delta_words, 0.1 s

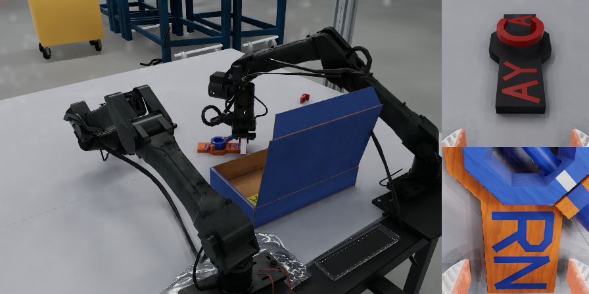R 63 609 1033, 0 100 0, 2 0 100, 60. L -258 591 1043, 47 42 78, 85 1 -52, 63. Camera 625, 0 51 86, 100 0 0

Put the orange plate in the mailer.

R right 1 down 5 tipaway 0 close 1 L tipaway 0 close 1
